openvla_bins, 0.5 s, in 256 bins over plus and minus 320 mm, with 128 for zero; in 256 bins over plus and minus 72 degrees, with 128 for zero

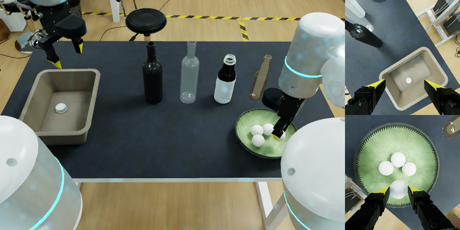R 338 61 906, -1 66 75, 64 -57 52, 39. L -310 -167 853, -1 66 75, -50 65 -57, 81. Camera 789, 1 -66 -75

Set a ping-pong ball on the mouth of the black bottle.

126 122 127 128 127 126 102 128 128 128 128 128 128 255
